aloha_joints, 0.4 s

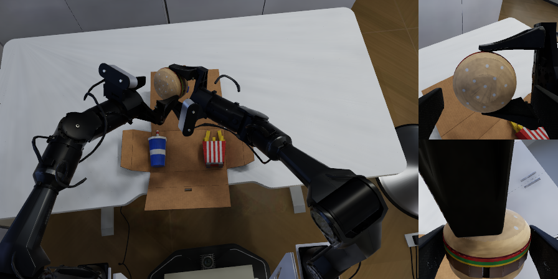R joints 29 103 -66 -46 -33 -16, 419 45 211, 62 77 -14, 53 -27 80, 82. L joints -14 84 -68 -60 34 58, 391 78 237, 62 -62 -48, -64 -76 15, 93. Camera 31 -22 854, 36 -2 -93, -7 -100 -1
[-0.243, 1.462, -1.182, -1.049, 0.588, 1.017, 0.93, 0.508, 1.790, -1.147, -0.801, -0.571, -0.282, 0.82]

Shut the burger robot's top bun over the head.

[-0.241, 1.462, -1.180, -1.073, 0.571, 1.037, 0.95, 0.508, 1.790, -1.147, -0.801, -0.571, -0.282, 0.42]
